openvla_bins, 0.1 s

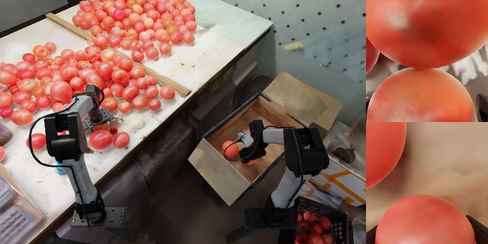R 326 181 1059, -5 52 85, 91 -33 25, 65. L -409 19 1048, -14 44 89, 77 -51 38, 91. Camera 923, 2 -57 -82

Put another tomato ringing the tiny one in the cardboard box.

128 128 128 128 129 128 228 128 128 128 128 128 128 225
